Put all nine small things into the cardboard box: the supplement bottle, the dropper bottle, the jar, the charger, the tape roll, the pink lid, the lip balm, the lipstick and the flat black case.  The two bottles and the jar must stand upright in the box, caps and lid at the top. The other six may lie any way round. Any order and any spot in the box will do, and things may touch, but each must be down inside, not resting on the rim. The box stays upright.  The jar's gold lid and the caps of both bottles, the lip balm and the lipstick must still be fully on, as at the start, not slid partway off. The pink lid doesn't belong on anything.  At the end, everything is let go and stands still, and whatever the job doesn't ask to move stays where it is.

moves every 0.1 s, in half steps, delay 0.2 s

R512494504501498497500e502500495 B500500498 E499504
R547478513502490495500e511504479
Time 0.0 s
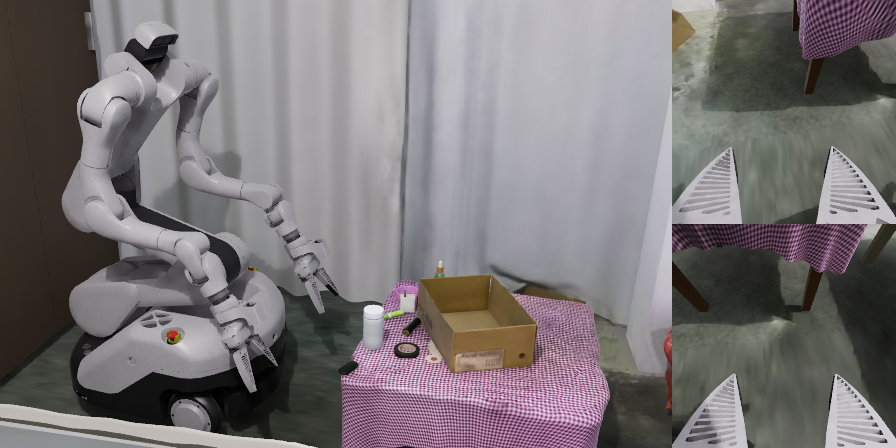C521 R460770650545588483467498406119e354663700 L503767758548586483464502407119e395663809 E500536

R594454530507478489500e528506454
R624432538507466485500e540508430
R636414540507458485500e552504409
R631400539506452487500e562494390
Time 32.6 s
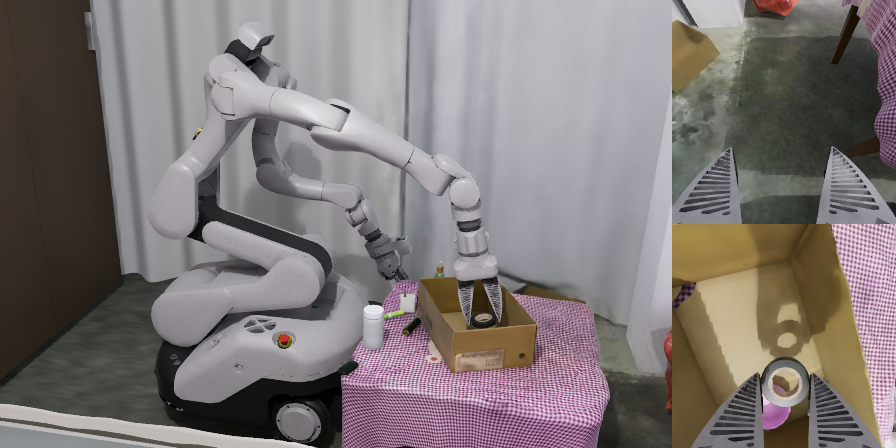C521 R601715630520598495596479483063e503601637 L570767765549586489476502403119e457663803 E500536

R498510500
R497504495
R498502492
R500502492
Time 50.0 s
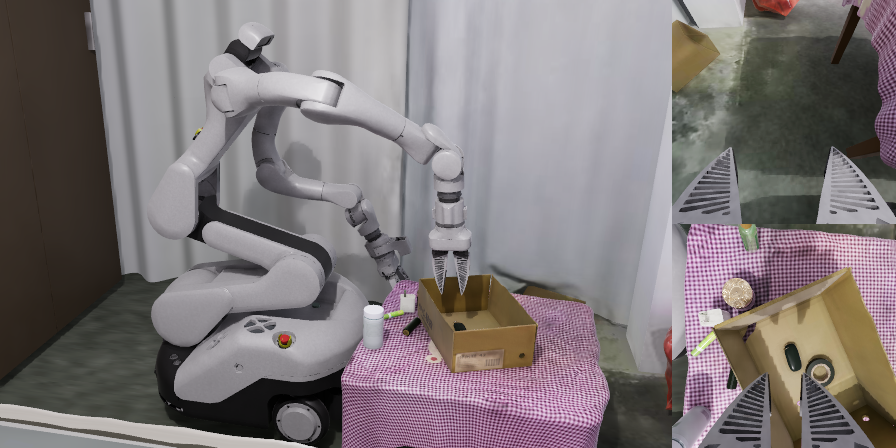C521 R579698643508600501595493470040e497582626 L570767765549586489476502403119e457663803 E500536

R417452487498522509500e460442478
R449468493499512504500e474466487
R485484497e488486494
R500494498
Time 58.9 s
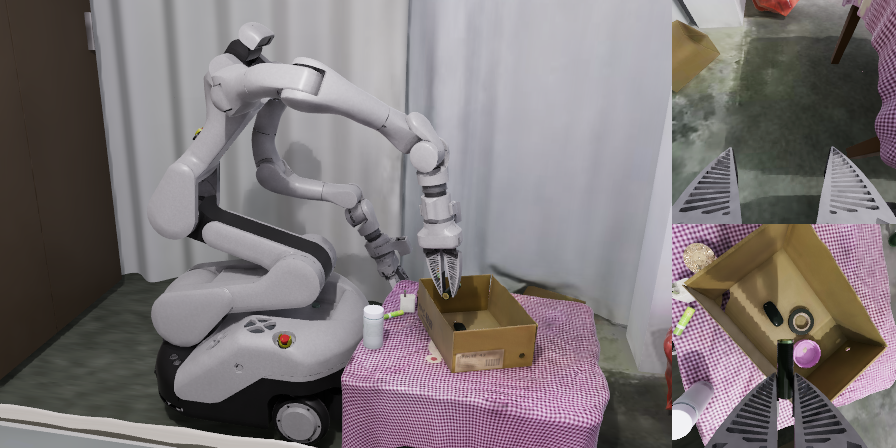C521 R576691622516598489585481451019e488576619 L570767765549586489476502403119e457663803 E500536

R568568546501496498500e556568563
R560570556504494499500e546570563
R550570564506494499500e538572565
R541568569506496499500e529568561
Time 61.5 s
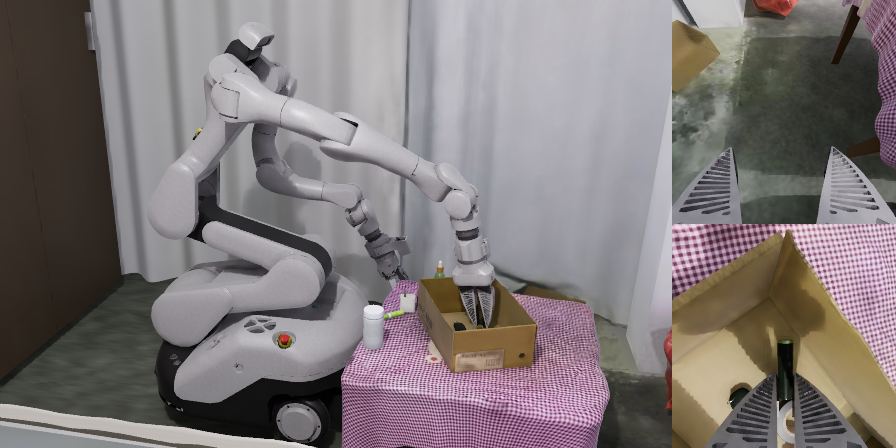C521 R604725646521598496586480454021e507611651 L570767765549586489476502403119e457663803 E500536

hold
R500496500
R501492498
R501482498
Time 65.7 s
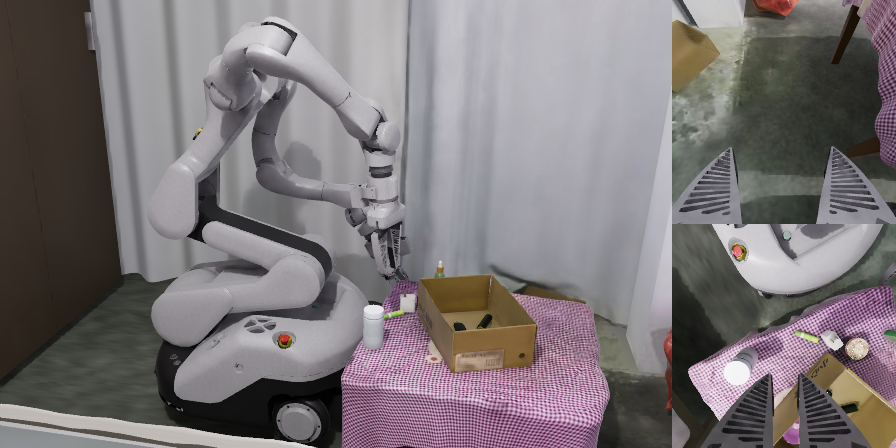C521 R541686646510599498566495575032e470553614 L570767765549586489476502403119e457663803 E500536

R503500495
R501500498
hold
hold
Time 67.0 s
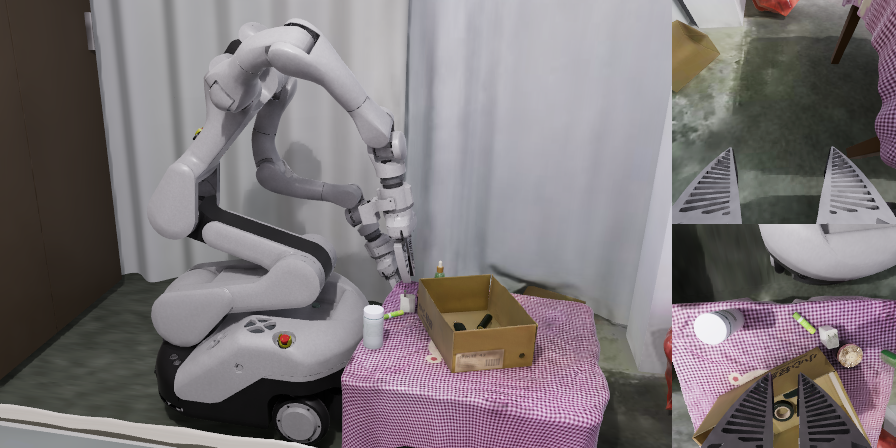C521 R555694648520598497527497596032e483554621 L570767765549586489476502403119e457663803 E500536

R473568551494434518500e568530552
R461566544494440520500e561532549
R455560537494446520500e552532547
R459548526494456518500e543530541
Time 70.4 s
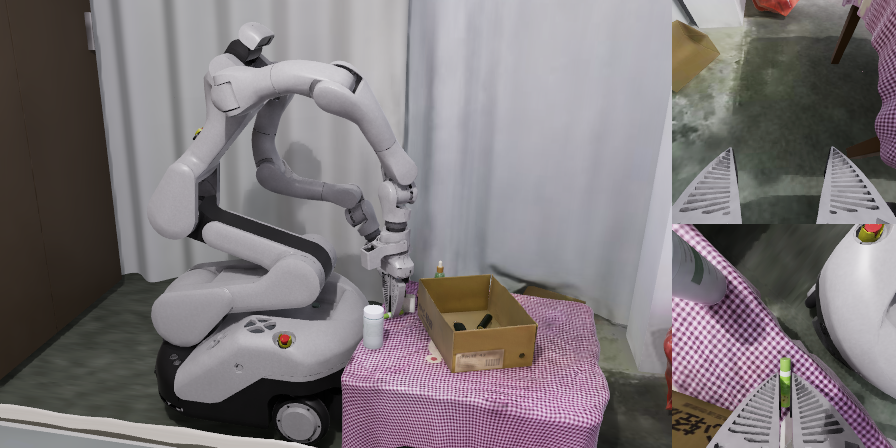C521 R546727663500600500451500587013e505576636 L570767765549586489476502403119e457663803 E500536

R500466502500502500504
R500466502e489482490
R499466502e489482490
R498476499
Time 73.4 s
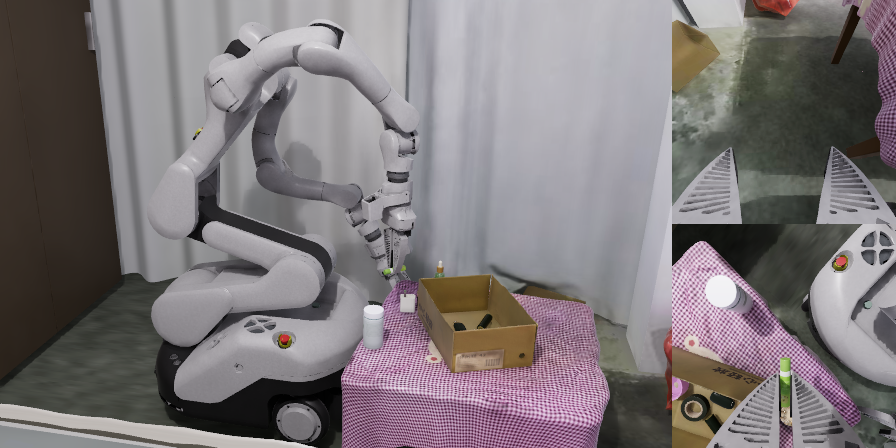C521 R546694663500600500451500587013e497555633 L570767765549586489476502403119e457663803 E500536

R591500425496514491500e516526507
R603498412495516489500e518532508
R604494402493516489500e521536510
R594488402493516489500e521538510
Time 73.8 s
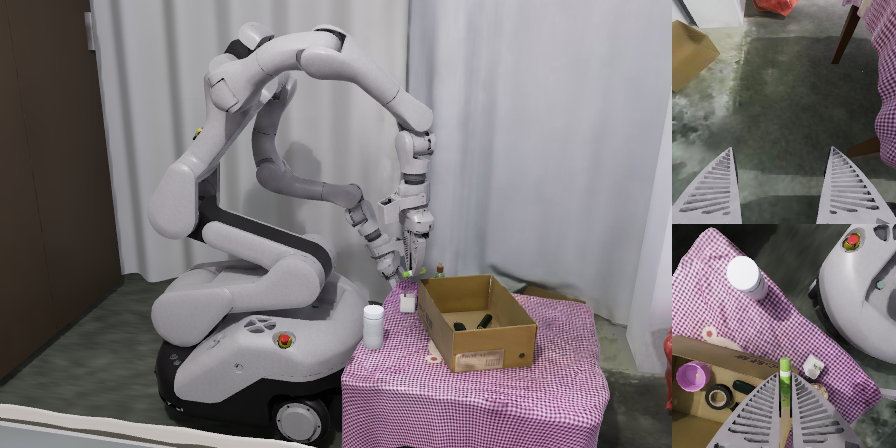C521 R561693654505600501459501591013e499558634 L570767765549586489476502403119e457663803 E500536

R578488410494514491500e516534509
R558488425494512493500e514528507
R533494449495506495500e510520506
R512500473e503508503
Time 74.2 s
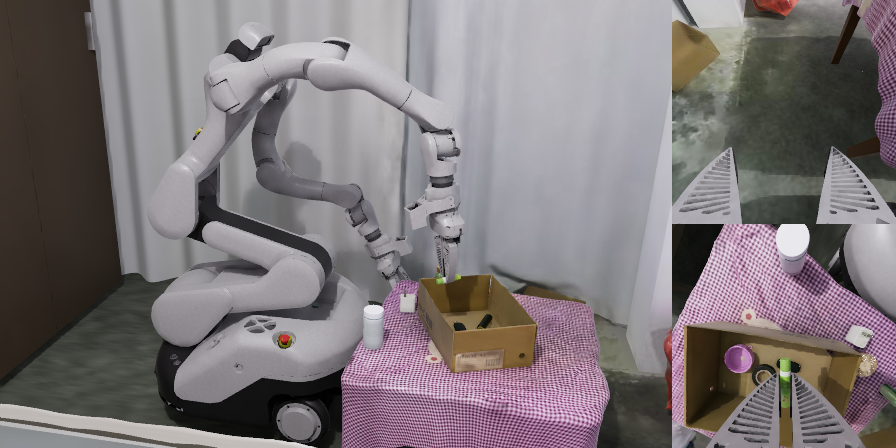C521 R579690638512599498469506595013e502564635 L570767765549586489476502403119e457663803 E500536

R501502487
R502502491
R502502491
R502502491
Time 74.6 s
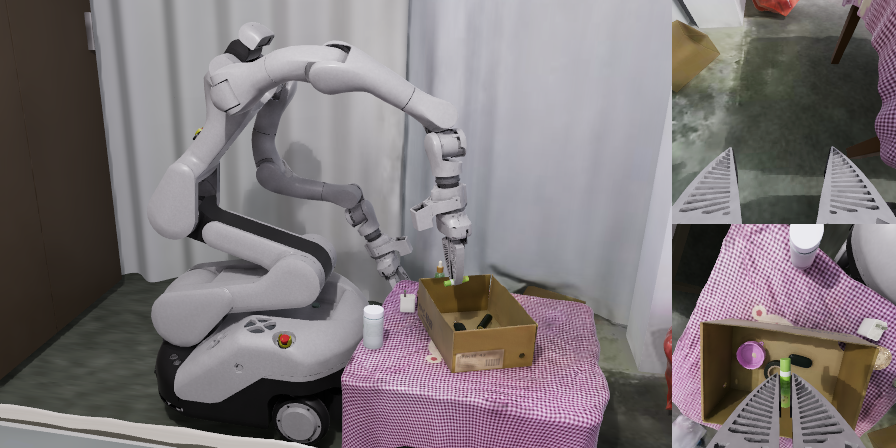C521 R582689634514599496471507596013e503565636 L570767765549586489476502403119e457663803 E500536

R500502492
R501502494
R501500496
hold
hold
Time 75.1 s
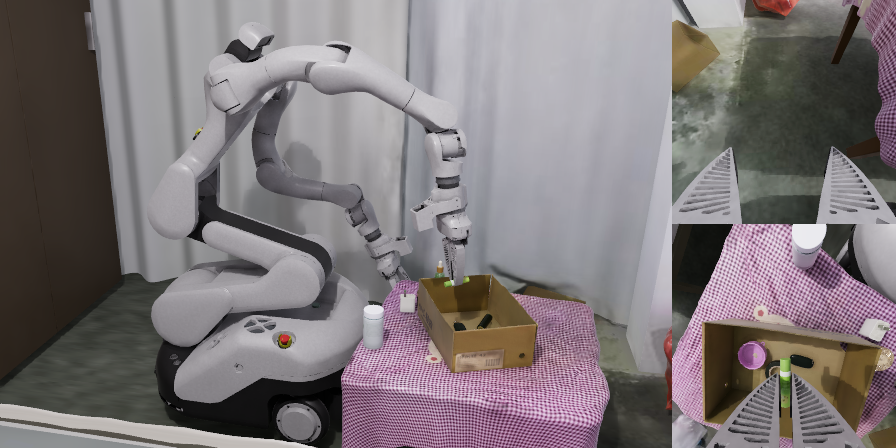C521 R582689633514599496471508595013e503566636 L570767765549586489476502403119e457663803 E500536

hold
R503520493e505516503
R506568482e513552501
R503622470502502500500e515594503
R492654465e511616504
R480648466501500504500e506614507
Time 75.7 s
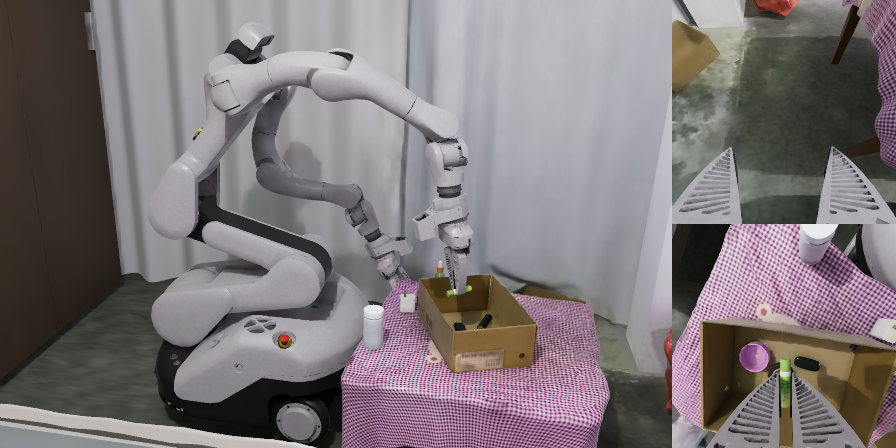C521 R584694631514599495471509595013e504569636 L570767765549586489476502403119e457663803 E500536

R479606480e502582508
R486550495e499538504
R496514501
hold
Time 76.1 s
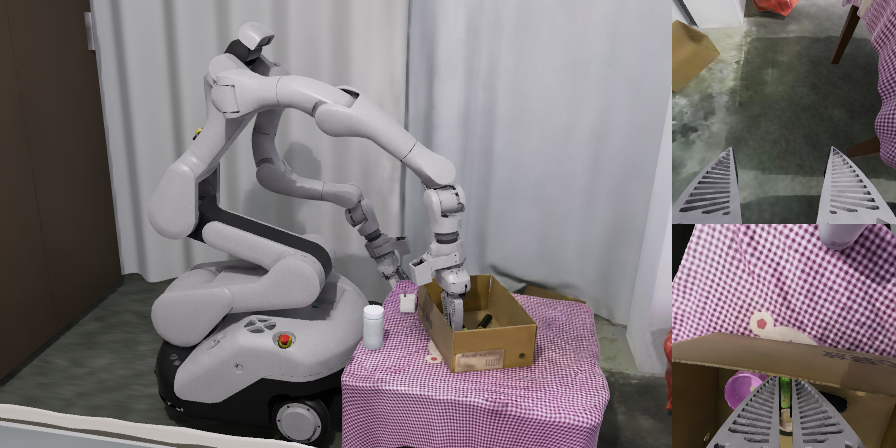C521 R582720624513599495471508595013e505589637 L570767765549586489476502403119e457663803 E500536

R503498503
R503498505
R503498505
R503498503
hold
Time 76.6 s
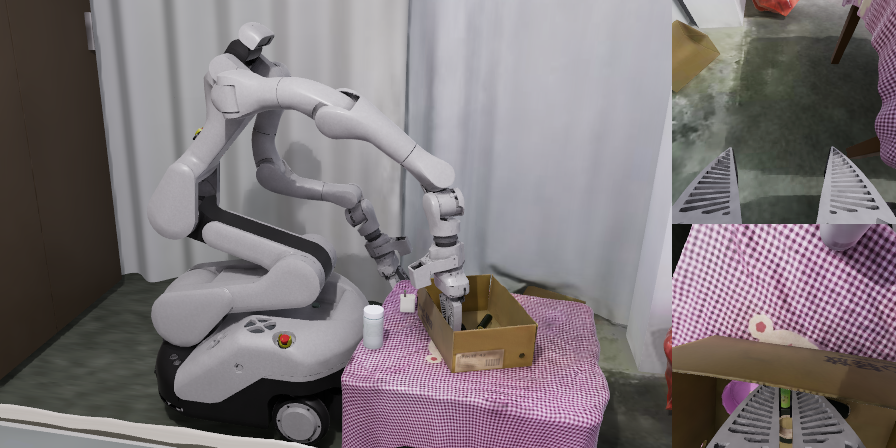C521 R581722624513599495471508595013e505591637 L570767765549586489476502403119e457663803 E500536

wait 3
R502502500
R502506501498500499500
R500512502
R497516505
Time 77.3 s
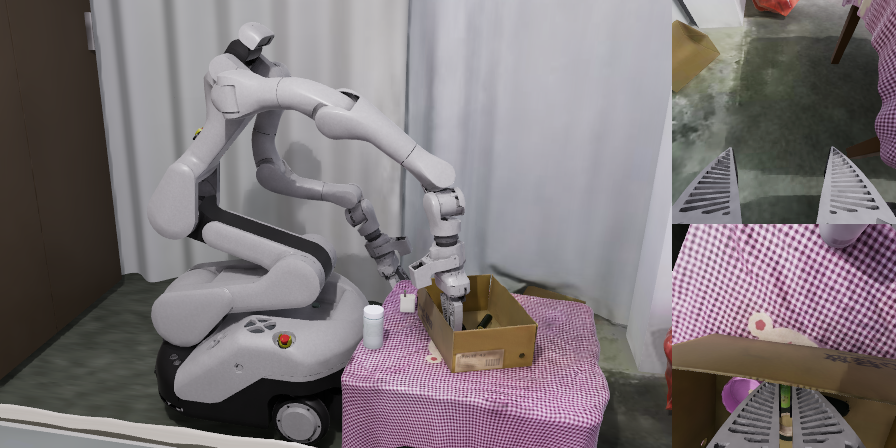C521 R581722624513599496471508596013e505591637 L570767765549586489476502403119e457663803 E500536

R497514505
R499510504
R501506504502500500515
R501504504502500500515
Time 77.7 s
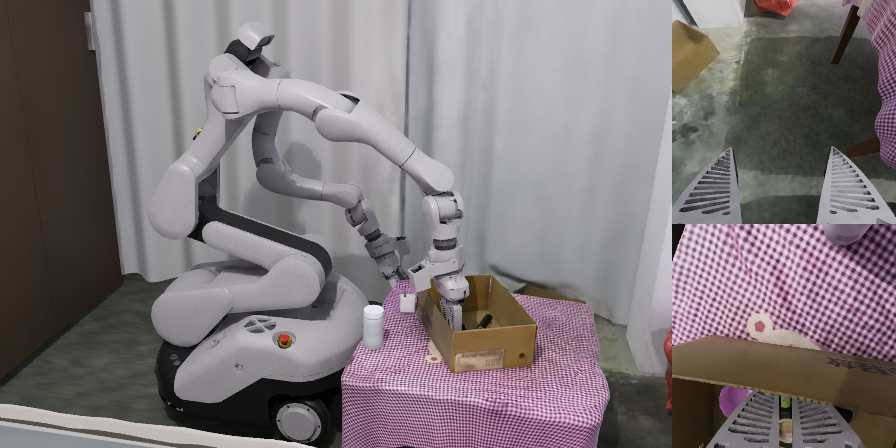C521 R581724624513599494471509595013e505592637 L570767765549586489476502403119e457663803 E500536

R499502502500500500511
hold
R499488502e497498495
R500474502e496486491
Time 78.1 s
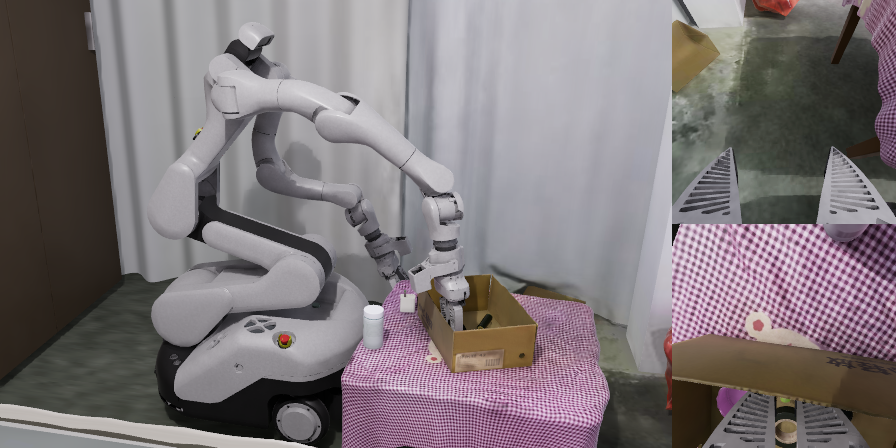C521 R581725624514599495471509595026e505593637 L570767765549586489476502403119e457663803 E500536

R491470490
R494468491
R496468493
R497468495498502500540
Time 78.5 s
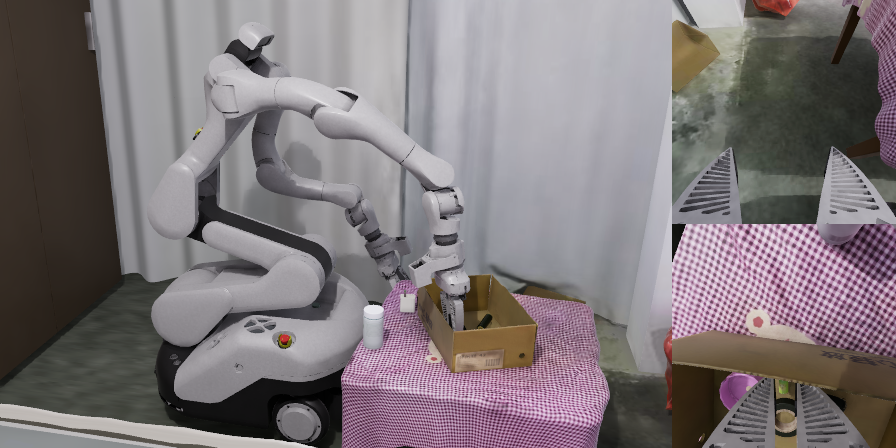C521 R582721625514599496471508595026e504590636 L570767765549586489476502403119e457663803 E500536

R494468493499502502540
R495468497500502502531
R496468499500500500512
R493470497498500500506
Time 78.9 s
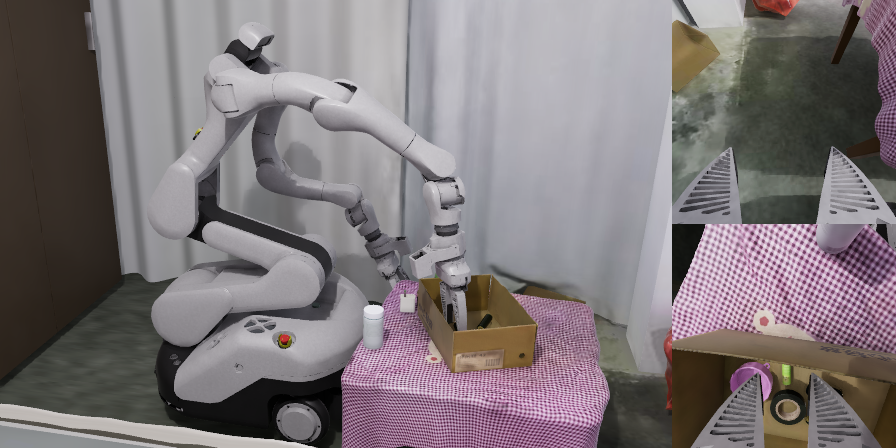C521 R582715625514599495471509595065e504586635 L570767765549586489476502403119e457663803 E500536

R495482495
R493494496
R491500498
R491500498
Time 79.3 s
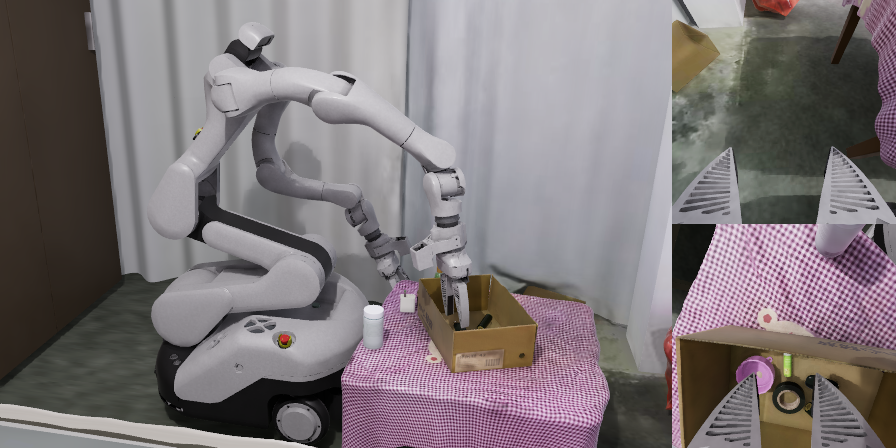C521 R582710625515599495470509595073e504582634 L570767765549586489476502403119e457663803 E500536

R493500497
R493500497
R495500497
hold
hold
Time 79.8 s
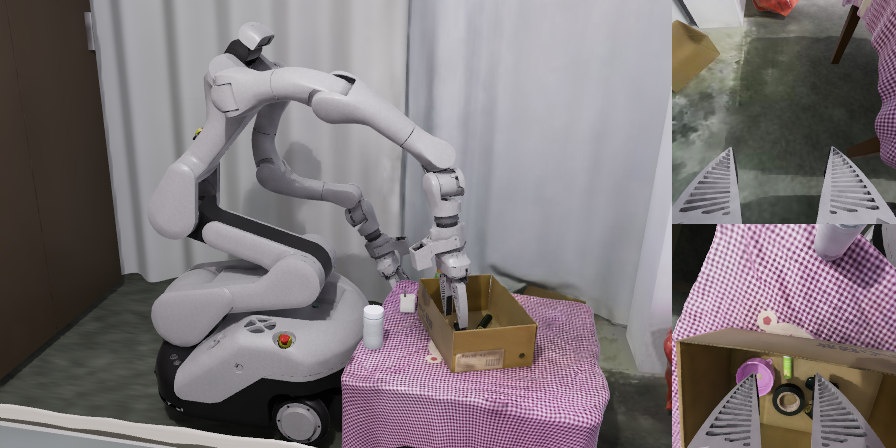C521 R582710625514599495471509595073e504581634 L570767765549586489476502403119e457663803 E500536

hold
R513482536502490500500e506486509
R537438623508460498500e520450532
R543390718509424502500e529406563
R513360758503400505500e529376590
R458364732494398512500e515366597
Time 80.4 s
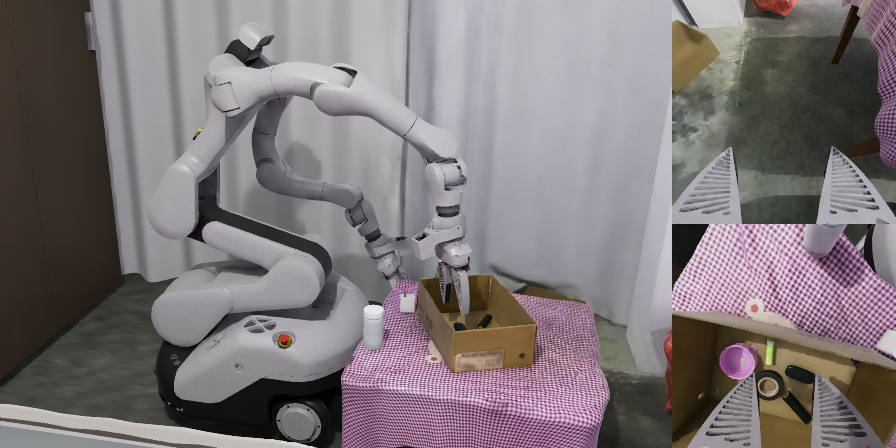C521 R583706634513599498461507592073e505578636 L570767765549586489476502403119e457663803 E500536

R423390662488412517500e499384591
R436430587487442513500e495424565
R475470533493474504500e495466530
R496492511498492500500
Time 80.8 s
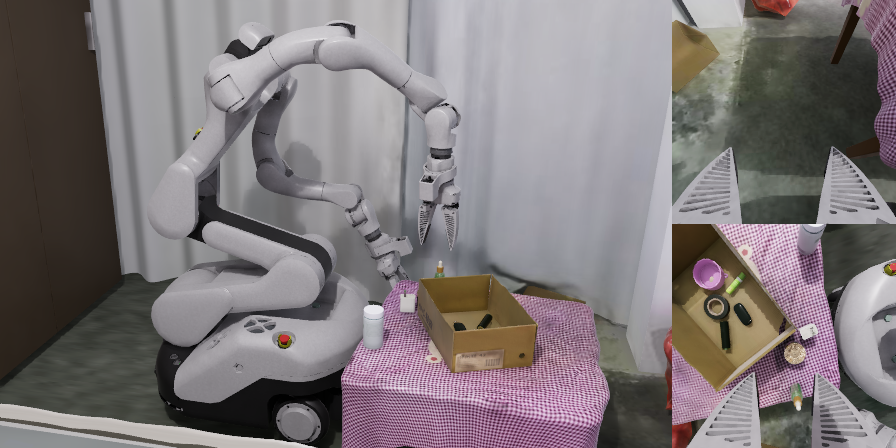C521 R575680679501600502411500546073e508554654 L570767765549586489476502403119e457663803 E500536

R501498504
hold
hold
hold
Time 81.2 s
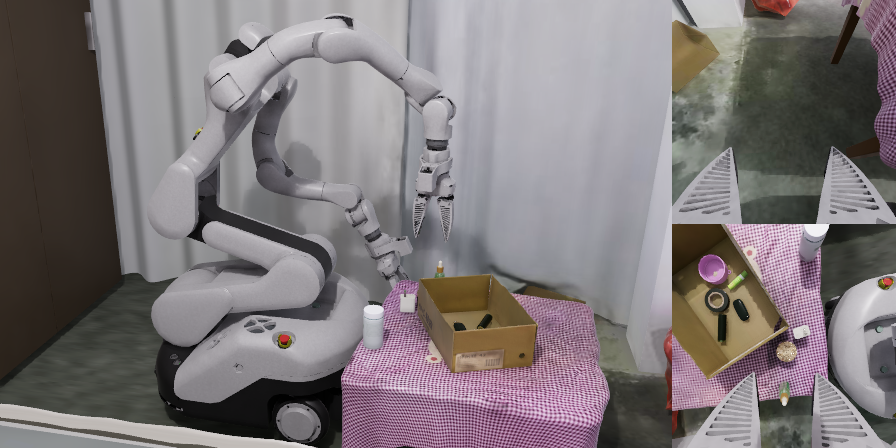C521 R573678681500600500408500540073e508550657 L570767765549586489476502403119e457663803 E500536

hold
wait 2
R502542500e510526498
R501636498e530586495
R487710497e540636495
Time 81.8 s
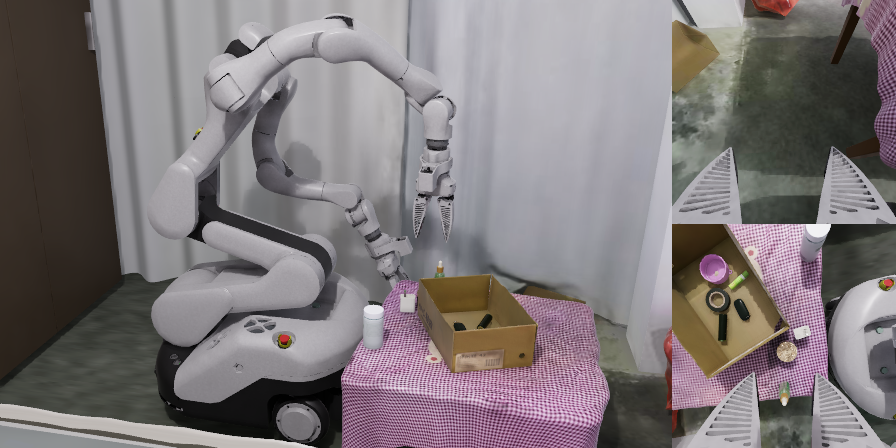C521 R573679681500600500408500539073e508552657 L570767765549586489476502403119e457663803 E500536

R469690499e528624497
R472598503e510564500
R488528501
hold
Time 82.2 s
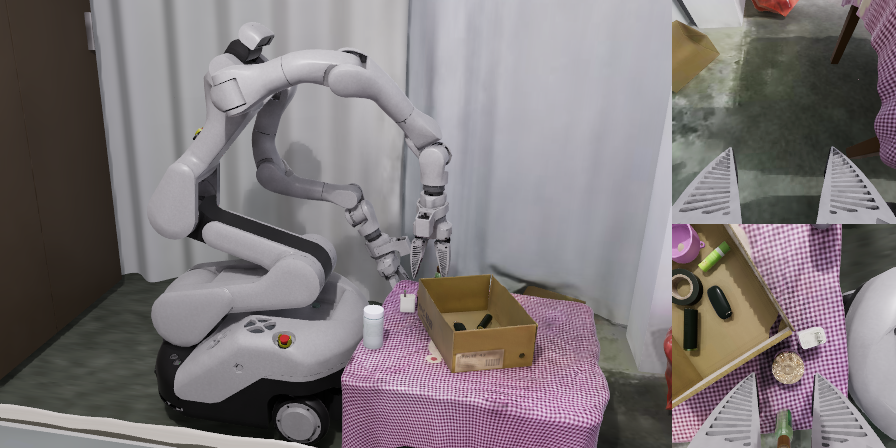C521 R571710681500600500408500539073e514570657 L570767765549586489476502403119e457663803 E500536

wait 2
R501512498
R501522498
R501524498
R500524498
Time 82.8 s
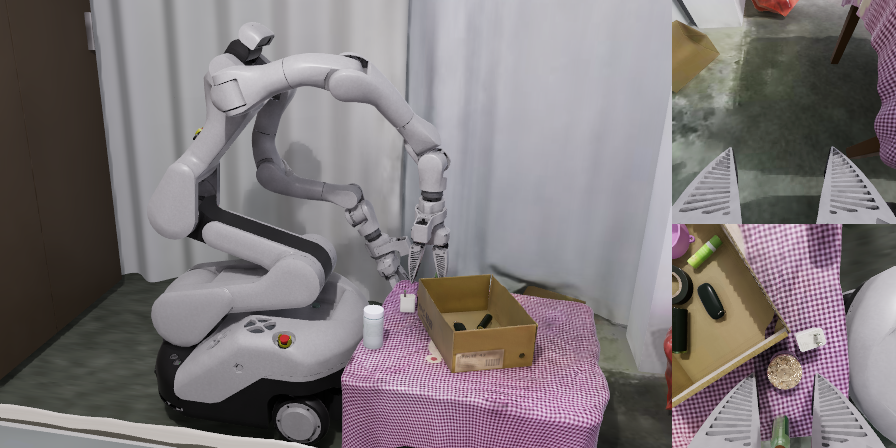C521 R571712681500600501408499539073e514573657 L570767765549586489476502403119e457663803 E500536

R500522498
R499520496
R501516496
R501514498
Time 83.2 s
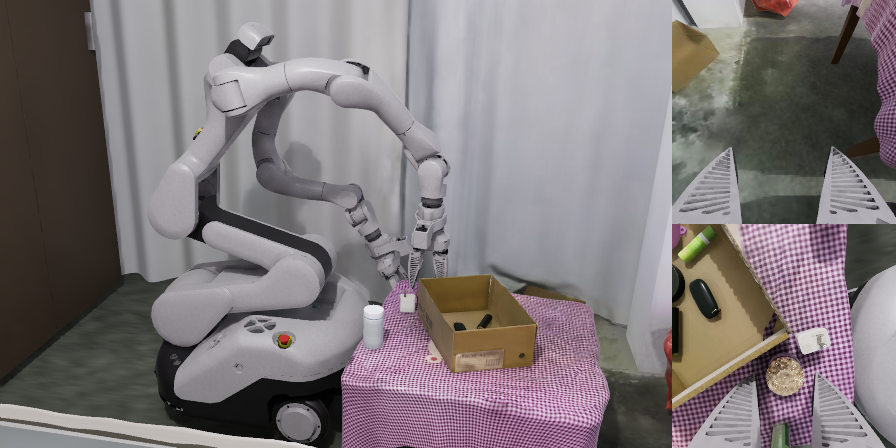C521 R571717681500600501408499539073e515576657 L570767765549586489476502403119e457663803 E500536

R500510498
R500510498
R501512498
R501512496
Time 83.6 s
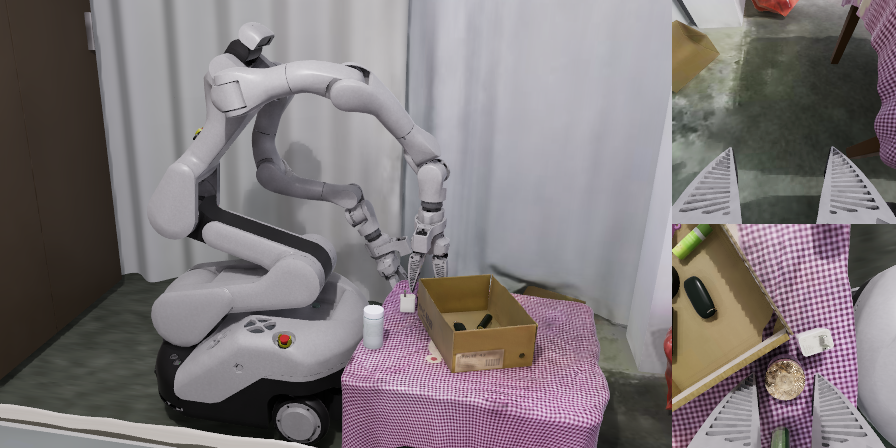C521 R571720681500600501408499539073e515579657 L570767765549586489476502403119e457663803 E500536

R499508496
R501506498
R501504498
R501504498
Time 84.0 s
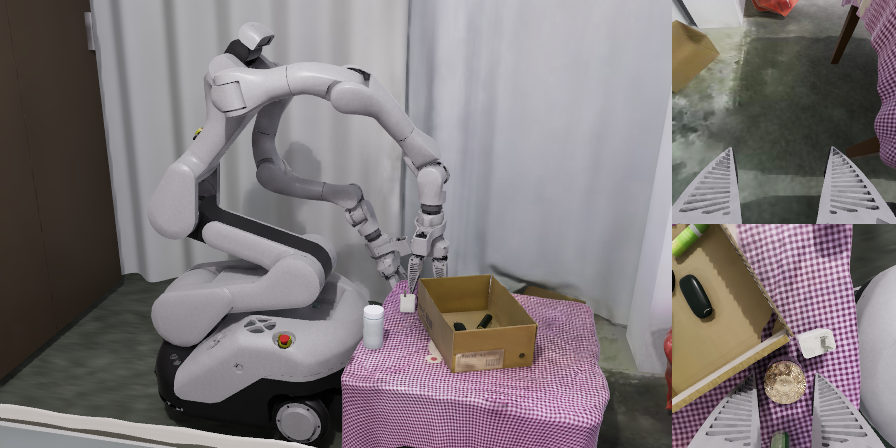C521 R571721681500600501408499539073e515580658 L570767765549586489476502403119e457663803 E500536

R501502498500500498494
R499502496500500498494
R498500499500500500488
R500498498500500500488
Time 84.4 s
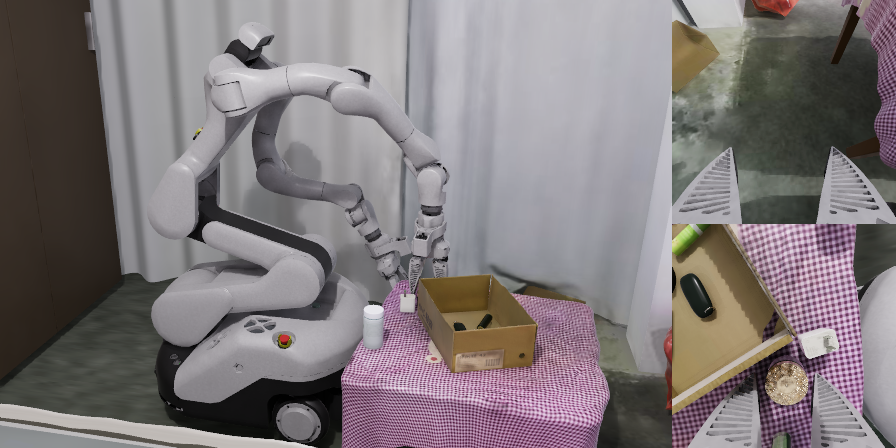C521 R571722681500600500408500539071e515581658 L570767765549586489476502403119e457663803 E500536

R500498498500500500488
R500498498500500500488
R500488500500500500488
R500476500500500500488
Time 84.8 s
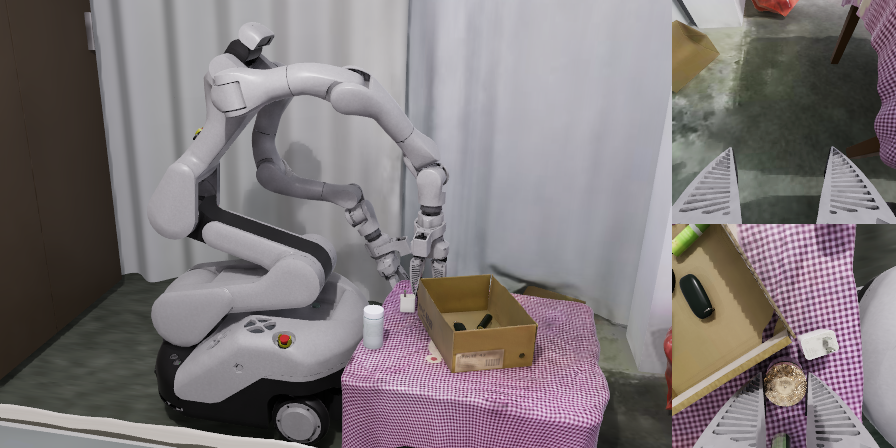C521 R571722681500600500408500539055e515580657 L570767765549586489476502403119e457663803 E500536

R498480500500500500494
R498490500500502500494
R497496503500502500494
R499498502500502500504
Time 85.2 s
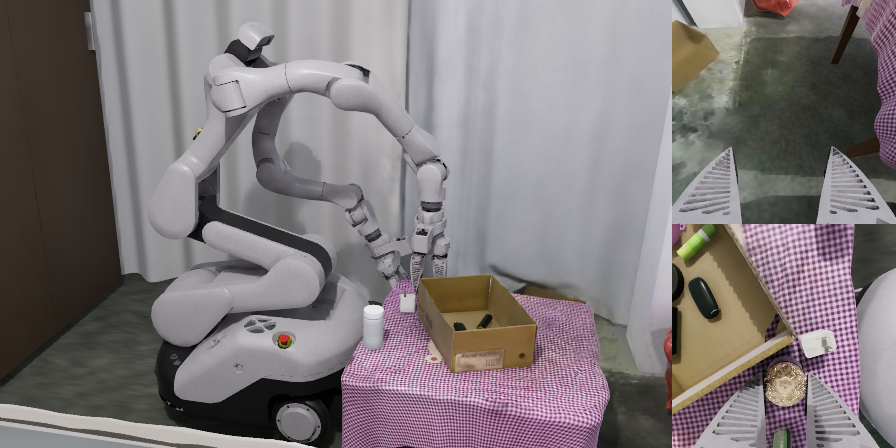C521 R571719680501600500408501538054e515578657 L570767765549586489476502403119e457663803 E500536

R499498502
hold
hold
hold
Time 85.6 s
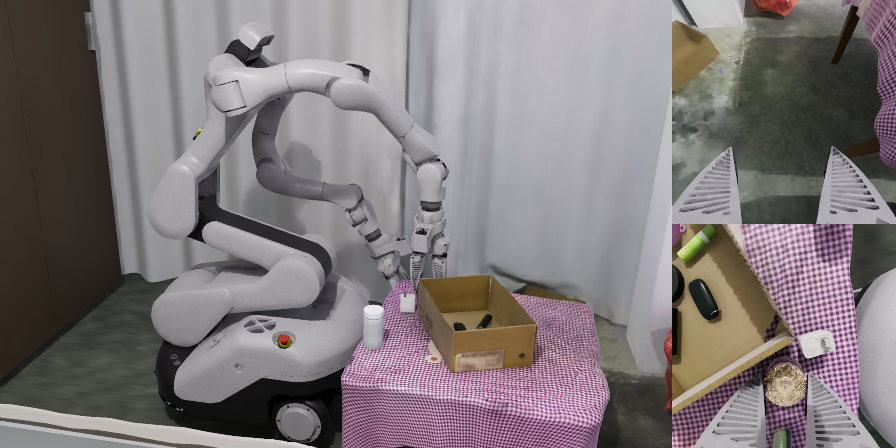C521 R571719680501600500408501539054e515578657 L570767765549586489476502403119e457663803 E500536

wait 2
R500488502
R500476502
R500470500
R500470500
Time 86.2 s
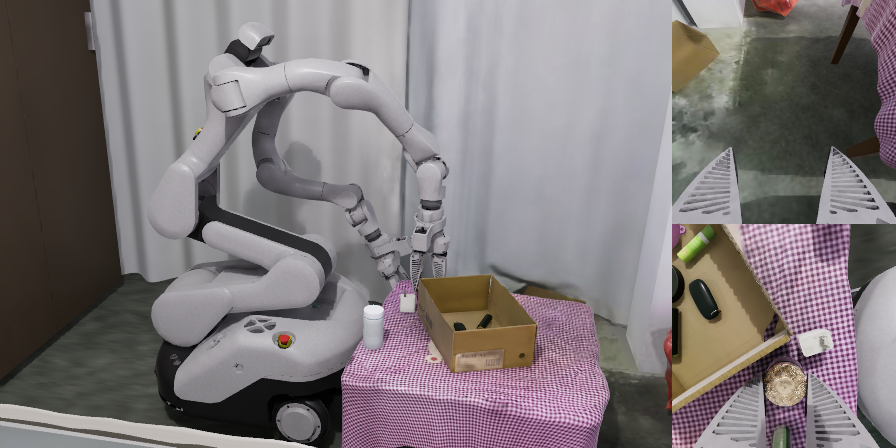C521 R571718681501600500408501539054e514577657 L570767765549586489476502403119e457663803 E500536

R498470500
R498468500
R498468500
R499468502
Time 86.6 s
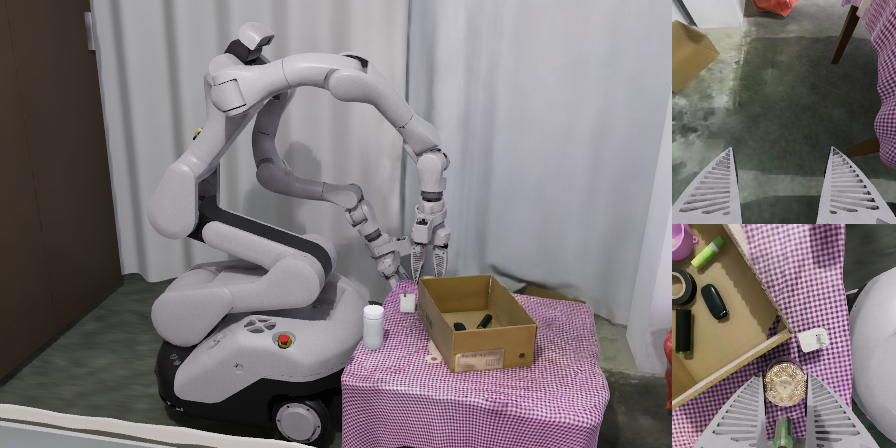C521 R572712681501600500408501539054e514572657 L570767765549586489476502403119e457663803 E500536

R497480503
R498480500
R498474499
R501470498
